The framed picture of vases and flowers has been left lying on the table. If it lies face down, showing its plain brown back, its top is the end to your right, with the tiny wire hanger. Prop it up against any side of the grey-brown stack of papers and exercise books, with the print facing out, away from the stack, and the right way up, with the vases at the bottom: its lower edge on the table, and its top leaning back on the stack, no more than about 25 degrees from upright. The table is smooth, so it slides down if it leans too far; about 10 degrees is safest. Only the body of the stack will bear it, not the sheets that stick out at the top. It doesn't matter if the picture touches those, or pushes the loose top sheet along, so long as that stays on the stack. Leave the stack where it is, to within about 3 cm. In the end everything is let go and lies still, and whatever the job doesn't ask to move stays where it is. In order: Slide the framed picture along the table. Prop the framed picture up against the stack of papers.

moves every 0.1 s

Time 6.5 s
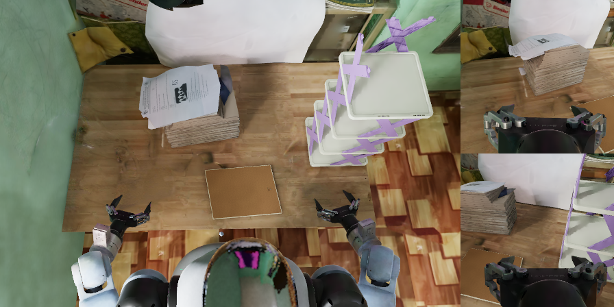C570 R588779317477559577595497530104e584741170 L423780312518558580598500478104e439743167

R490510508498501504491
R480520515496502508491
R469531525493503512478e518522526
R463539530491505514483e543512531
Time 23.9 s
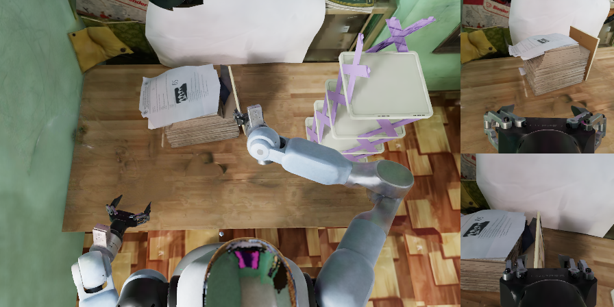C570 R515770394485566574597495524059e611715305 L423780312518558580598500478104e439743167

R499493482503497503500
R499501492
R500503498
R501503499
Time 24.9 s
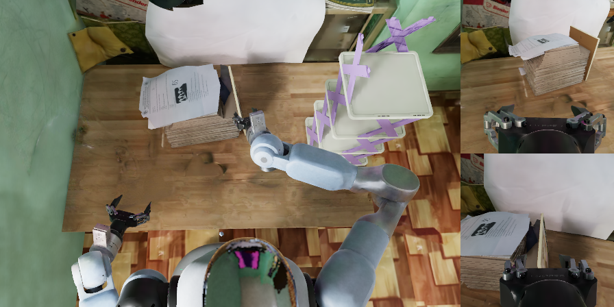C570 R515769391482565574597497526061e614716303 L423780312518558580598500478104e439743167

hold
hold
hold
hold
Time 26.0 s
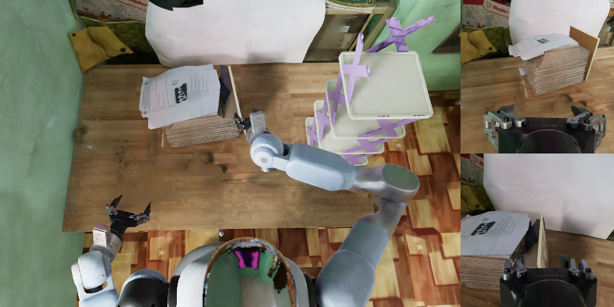C570 R515769391482565574597497526061e614716303 L423780312518558580598500478104e439743167

done
